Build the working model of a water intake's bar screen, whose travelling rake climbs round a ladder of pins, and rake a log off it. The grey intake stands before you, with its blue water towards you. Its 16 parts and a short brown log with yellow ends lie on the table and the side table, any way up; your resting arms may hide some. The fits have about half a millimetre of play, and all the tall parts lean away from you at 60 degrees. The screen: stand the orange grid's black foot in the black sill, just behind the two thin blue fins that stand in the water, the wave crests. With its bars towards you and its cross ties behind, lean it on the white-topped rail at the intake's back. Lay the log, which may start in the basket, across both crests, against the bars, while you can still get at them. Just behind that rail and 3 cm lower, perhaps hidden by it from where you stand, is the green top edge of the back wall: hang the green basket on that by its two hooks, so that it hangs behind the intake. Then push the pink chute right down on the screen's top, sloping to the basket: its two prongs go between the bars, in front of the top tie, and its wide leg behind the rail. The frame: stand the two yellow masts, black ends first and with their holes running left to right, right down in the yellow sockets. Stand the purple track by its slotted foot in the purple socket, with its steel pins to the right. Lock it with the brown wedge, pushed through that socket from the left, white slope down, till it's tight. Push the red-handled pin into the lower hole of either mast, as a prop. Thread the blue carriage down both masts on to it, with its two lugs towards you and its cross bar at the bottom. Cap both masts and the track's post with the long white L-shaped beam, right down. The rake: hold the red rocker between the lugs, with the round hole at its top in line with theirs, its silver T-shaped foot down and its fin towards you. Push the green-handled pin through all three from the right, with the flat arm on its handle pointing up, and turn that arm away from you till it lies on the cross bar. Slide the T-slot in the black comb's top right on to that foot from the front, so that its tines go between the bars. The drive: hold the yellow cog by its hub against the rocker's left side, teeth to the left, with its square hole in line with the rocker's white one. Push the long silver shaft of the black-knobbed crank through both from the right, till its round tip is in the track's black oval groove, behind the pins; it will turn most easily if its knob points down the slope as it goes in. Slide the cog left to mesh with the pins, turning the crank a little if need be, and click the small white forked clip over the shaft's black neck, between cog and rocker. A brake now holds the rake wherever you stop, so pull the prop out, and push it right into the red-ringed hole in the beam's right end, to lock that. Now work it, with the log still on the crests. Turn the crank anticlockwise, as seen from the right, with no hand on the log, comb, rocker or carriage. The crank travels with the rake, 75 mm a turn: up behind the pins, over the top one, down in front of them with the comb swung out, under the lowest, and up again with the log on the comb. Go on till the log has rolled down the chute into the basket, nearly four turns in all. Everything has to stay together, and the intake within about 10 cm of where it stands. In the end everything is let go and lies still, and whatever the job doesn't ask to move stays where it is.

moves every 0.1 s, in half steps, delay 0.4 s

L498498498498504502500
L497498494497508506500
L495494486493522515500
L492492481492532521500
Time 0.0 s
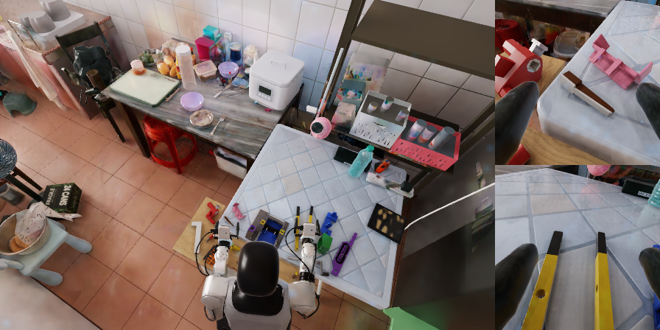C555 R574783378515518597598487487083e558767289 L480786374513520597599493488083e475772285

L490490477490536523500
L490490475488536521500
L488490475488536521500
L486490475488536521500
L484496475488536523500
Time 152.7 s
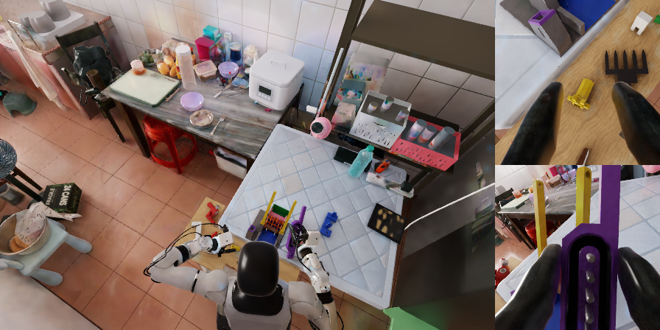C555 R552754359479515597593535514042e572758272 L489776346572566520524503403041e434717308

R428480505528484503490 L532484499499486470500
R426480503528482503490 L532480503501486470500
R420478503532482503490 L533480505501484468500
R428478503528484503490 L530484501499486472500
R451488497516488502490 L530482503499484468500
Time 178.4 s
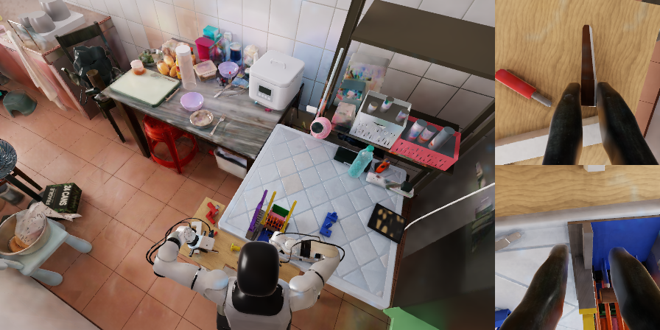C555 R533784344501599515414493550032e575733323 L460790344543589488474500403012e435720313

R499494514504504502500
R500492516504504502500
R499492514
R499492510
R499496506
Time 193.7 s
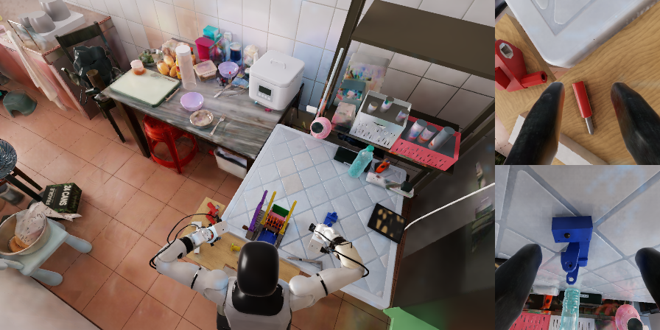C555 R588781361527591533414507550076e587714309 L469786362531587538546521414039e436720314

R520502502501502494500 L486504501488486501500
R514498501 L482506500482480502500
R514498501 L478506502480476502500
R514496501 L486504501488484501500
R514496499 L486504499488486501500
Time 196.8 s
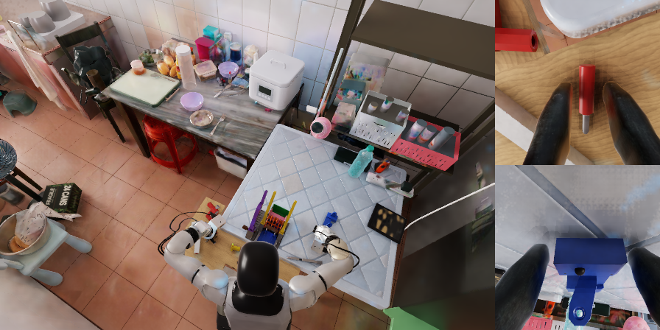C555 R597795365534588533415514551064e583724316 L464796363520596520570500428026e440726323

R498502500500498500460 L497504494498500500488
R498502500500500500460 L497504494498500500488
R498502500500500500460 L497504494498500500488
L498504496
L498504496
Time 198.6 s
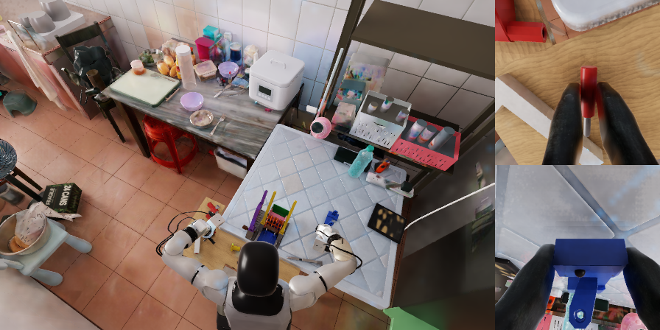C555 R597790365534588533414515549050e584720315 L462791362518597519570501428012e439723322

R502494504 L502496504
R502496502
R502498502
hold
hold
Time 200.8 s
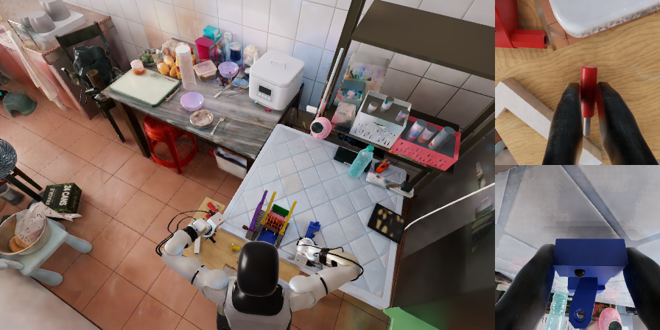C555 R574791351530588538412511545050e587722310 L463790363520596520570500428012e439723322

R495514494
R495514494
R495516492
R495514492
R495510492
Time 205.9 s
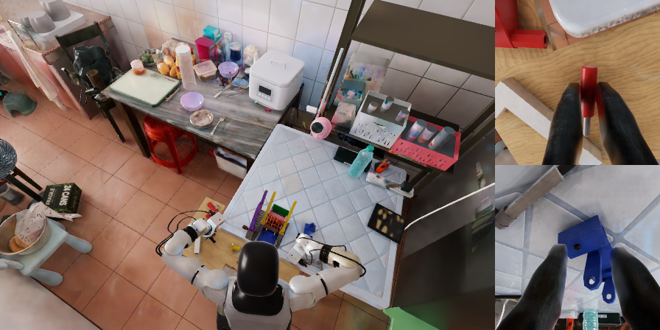C555 R569783346523595521429501571034e587718309 L463790363520596520570500428012e439723322

R508476523501542528500
R508476523501542528500
R510476523503542528500
R508476525503542528500
R508474525501542528500
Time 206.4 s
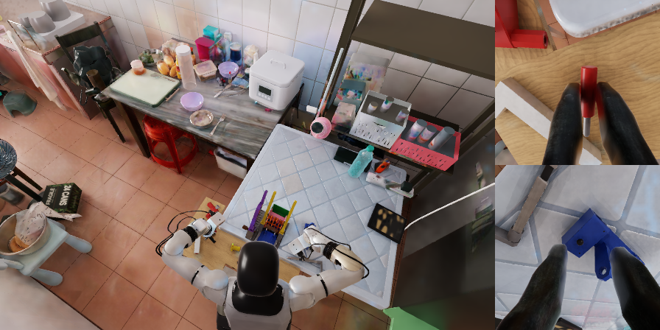C555 R570781347509599511455494589034e588716307 L463790363520596520570500428012e439723322

R508474525501542528500
R508474523501542528500
R510474523501542528500
R510474525501542528500
R510474525501542528500
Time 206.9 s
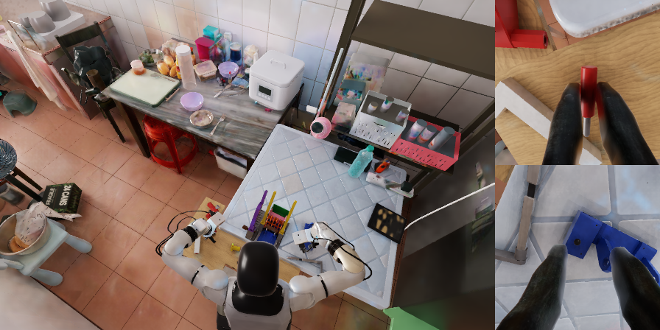C555 R571780349492599507484492598034e588716306 L463790363520596520570500428012e439723322

R514482523501542528500
R514490521500538526500
R510490521502530520500
R508488523501524516500
R510492519501520514500
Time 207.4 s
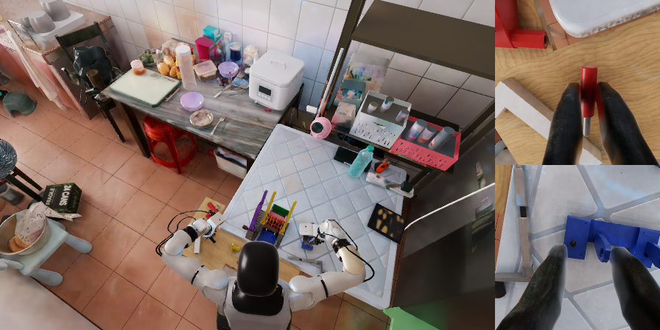C555 R573779351474596508514496599034e588717306 L463790363520596520570500428012e439723322

R512496517501520514500e500518502
R514494517501522514500
R510486521503518510500
R508480523505512506500
R506480518504506502500
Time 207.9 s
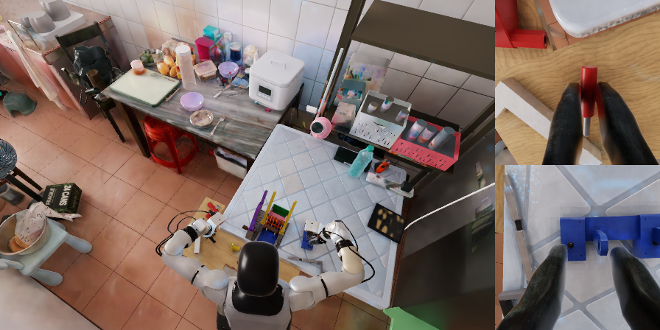C555 R574781352464593509533503594033e588719306 L463790363520596520570500428012e439723322

R503480516506504501500
R503480516506504501500
R503480516506504501500
R503484512
R503490506
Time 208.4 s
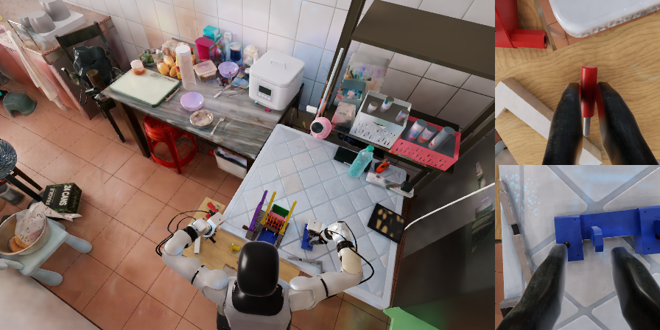C555 R575782352460591510539507592033e588722306 L463790363520596520570500428012e439723322

R502494504
hold
hold
hold
hold
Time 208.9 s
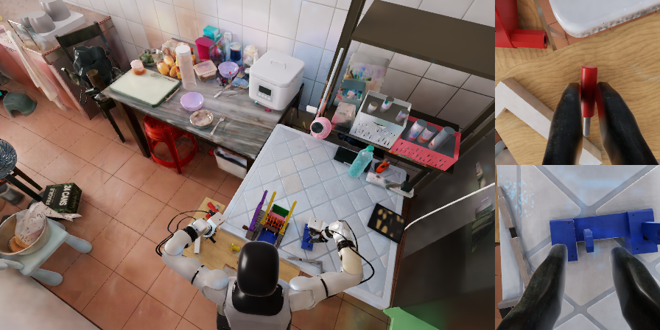C555 R576780354460591513540505591033e588722306 L463790363520596520570500428012e439723322

R500502498500486498485
R498504498499470494485
R494516501499474494492
R494530499499486494500
R492534499498494496500
R492534499
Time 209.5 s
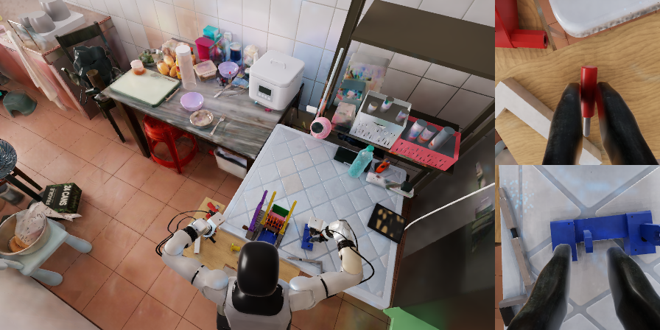C555 R575779354459590512537505593023e588722307 L463790363520596520570500428012e439723322

R494532499
R496528498
R496522498
R498518496
R500514496
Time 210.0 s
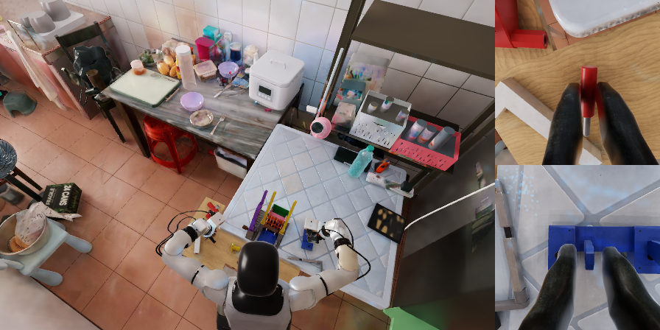C555 R573784355459591508529505596019e587725310 L463790363520596520570500428012e439723322

R500510496
R502508496500498498481
R502508496500498498481
R500508496500498498494
R502506496498500498495
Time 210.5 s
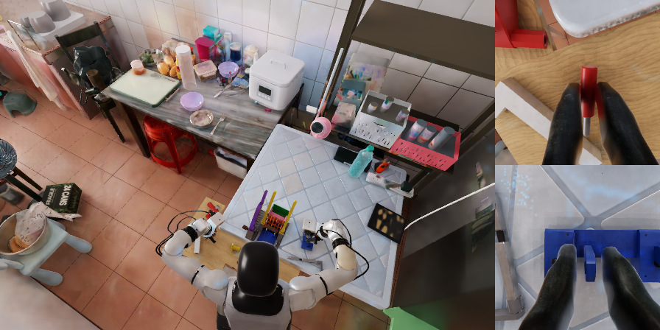C555 R572787355459591508529505596019e586726310 L463790363520596520570500428012e439723322

R502506496498500498495
R502506496498500498495
R502498496
R502488496
R504468496
R502450498
R496456502
R490474505
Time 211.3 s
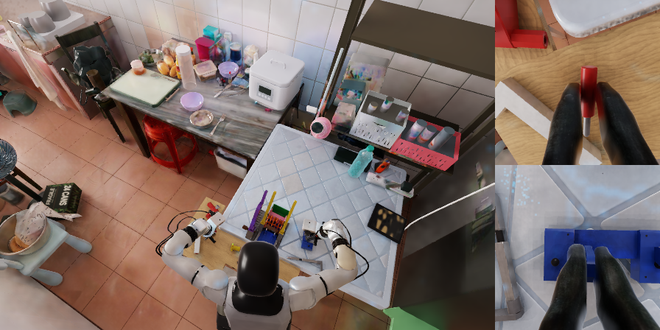C555 R572787355459591508528504596006e586726310 L463790363520596520570500428012e439723322

R491486507503500506495
R493486509505500506495
R493486509505500506495
R491486507505500506495
R494490505
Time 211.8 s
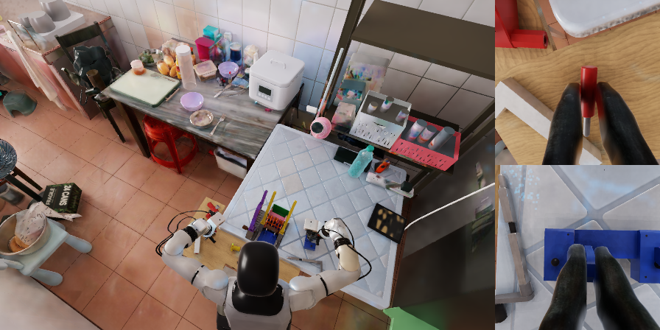C555 R574782354462592507529505596006e587723309 L463790363520596520570500428012e439723322

R496492504
R498496504
hold
hold
hold
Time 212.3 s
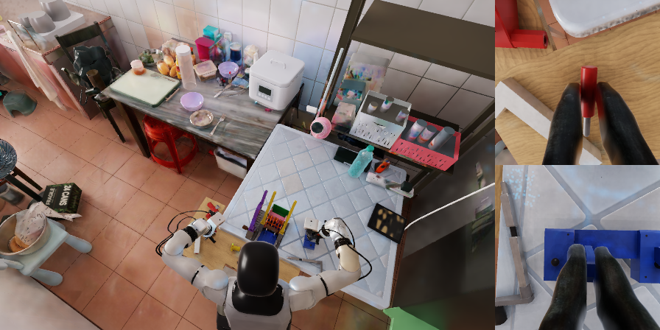C555 R573781355460592508529504596006e587723309 L463790363520596520570500428012e439723322

R501494506505492491495 L518476498510508501490
R503488514510482483495 L538452498520514500490
R507490511508482481495 L540454494518514498490
R511494511508482479495 L541454492520514498490
R511492511510480477495 L546446494522516500490
R509492513512478477495 L550440493524518500490
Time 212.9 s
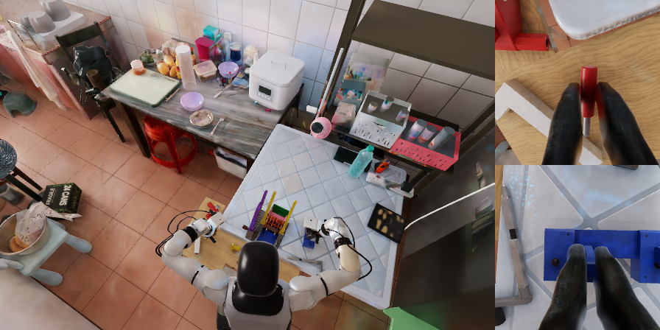C555 R572780356461592509527502596006e587722309 L465788363520595523568504427013e439722321

R511492513512478475495 L554442493524518500490
R511490515514478475495 L554444493526518500490
R511490515512480477495 L550450493522516500490
R512488517514478475495 L558462493526518502490
R512486521515474470495 L568470492531520505490
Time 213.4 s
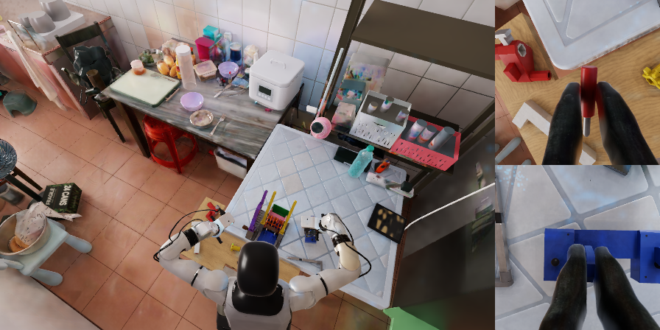C555 R573777359471595512513492599006e587720310 L474776363524590535560515421012e438719319

R507490515512478477495 L556480493522516504490
R510488517512478477495 L556484495524514504490
R508482521516476474495 L562486498531514505490
R508484519514480479495 L554492495524514504490
R505472528514476481495 L552490497524512504490
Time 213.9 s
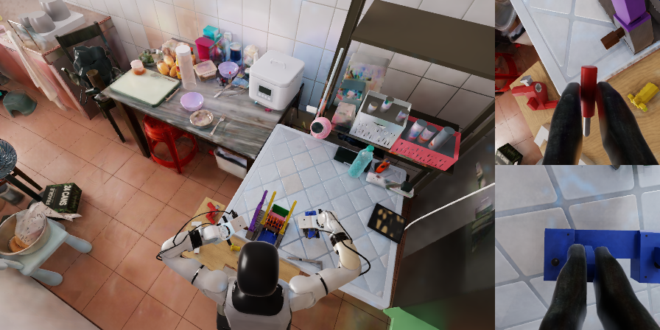C555 R574773363486597518493481598006e586718311 L488766362530581551547534418012e440717322

R502458540516472482495 L560488498531512505490
R501464534513476485495 L554492493523512506490e548520540
R501458534513476485495 L546492498525510506490
R500446540515472485495 L554488501529512505490
R500450538515476487495 L552488501526512504490
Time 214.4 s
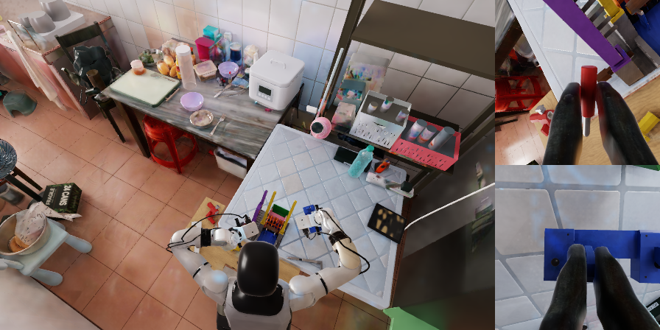C555 R574769367495597525476474594006e586716311 L499762362533571562538550422012e446719329

R501450534513476485495 L549490503529510505490
R497442536512472481495 L557488503533512507490
R497448532510476483495 L552488501527512506490
R499448530508476481495 L549486507531510507490
R497444530506472477495 L561484506535512507490
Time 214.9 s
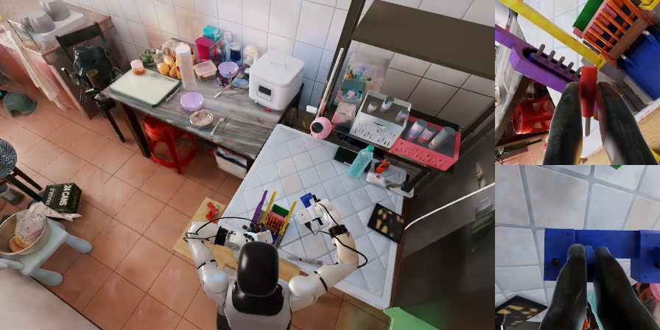C555 R573757376498593536453468582006e583713315 L515760360540559571526567430012e461723338

R494454527506476481495 L552488501529512505490
R488460517502478478495 L549486507531510505490
R471458517500476474495 L561484506535514505490
R471464515500480478495 L555486503528512503490
R468480503496486476495 L545490508528510503490
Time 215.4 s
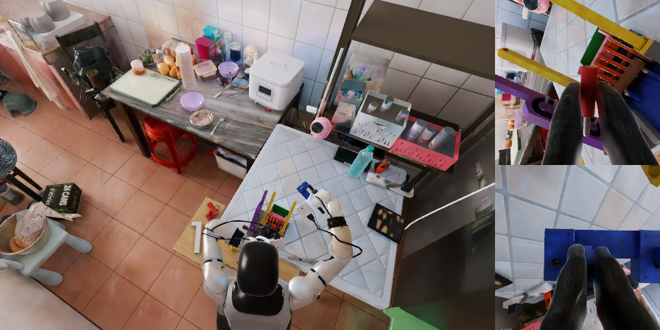C555 R571744383501590543433469567006e578710321 L529758359546545576515581443012e476725342

R453486494493488472495 L549496505528512503490
R433482496493484472495 L556498501529516505490
R431490490493486472495 L553512505531514505490
R432498486491488473495 L553524505533516505490
R434502484492488477495e461476510 L551530505530516503490
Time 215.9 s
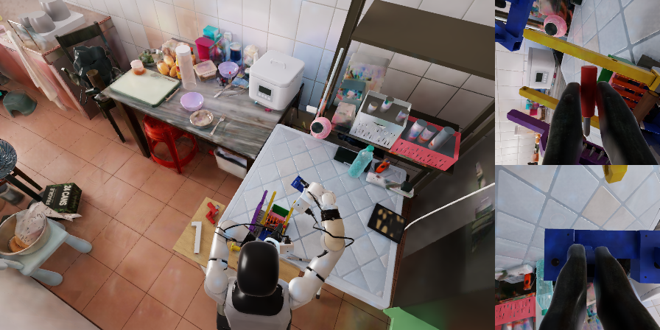C555 R564736386508590543420480556006e571706325 L541756359553531579508591459012e486726341

R459502492497494486495e472474503 L543530508526514504490
R489506495497500492495 L535528507522512504490
R502510500 L529524505520510504490
L524520504516510502490
L520516502514508501490
